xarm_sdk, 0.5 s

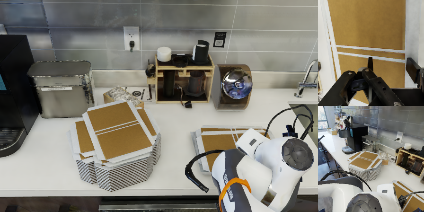R 492 -499 86, 62 0 -79, -79 -1 -62, 55. Camera -106 -212 777, 79 1 -62, 3 -100 2
arm.set_servo_cartesian([492.5, -498.9, 86.1, -141.9, -0.3, -89.8])
arm.set_gripper_position(533)

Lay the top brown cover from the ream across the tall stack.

arm.set_servo_cartesian([472.3, -488.3, 62.4, -134.9, 0.5, -83.7])
